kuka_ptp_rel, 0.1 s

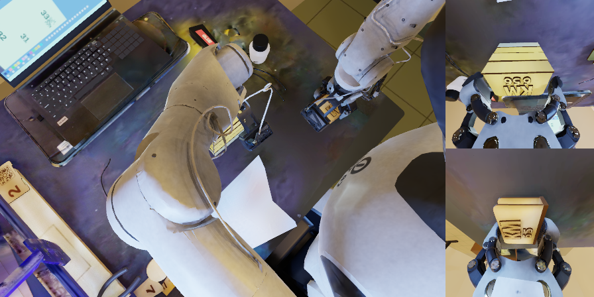R joints -140 60 97 -125 -13 2 25, 251 -271 14, 0 0 -100, 99 -14 0, 79. L joints -24 -91 40 -78 108 -44 35, 411 -3 99, 0 0 -100, 7 100 0, 119. Camera 180 227 951, 20 -21 -96, -72 -70 0

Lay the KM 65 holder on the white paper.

R: PTP_REL {A1 1.24, A2 -0.11, A3 -0.24, A4 -0.66, A5 0.24, A6 -0.45, A7 0.20}
R: GRIP(38.1)
L: PTP_REL {A1 -1.51, A2 0.36, A3 -0.41, A4 -0.81, A5 -0.05, A6 -0.48, A7 0.94}
L: GRIP(120.2)
